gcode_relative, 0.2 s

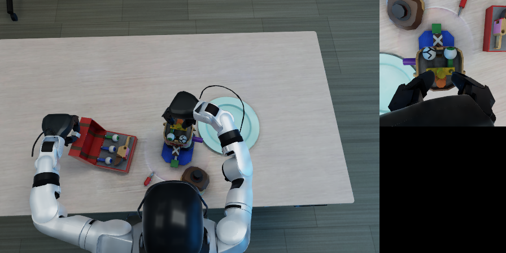R 355 -4 193, -13 13 -98, 21 97 10, 24, tips -9 67 129, -10 98 129, -47 40 57. L 334 344 162, 4 -1 -100, 98 -20 4, 14, tips 2 72 121, 1 93 126, 45 46 56. Camera 28 -32 1064, 34 -1 -94, -1 -100 1

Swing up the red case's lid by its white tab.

T1 G91 G1 X0.0 Y0.0 Z0.0 A0.0 B0.0 C0.0 S20.8
T2 G91 G1 X1.0 Y3.1 Z-1.9 A0.0 B0.0 C0.0 S0.0
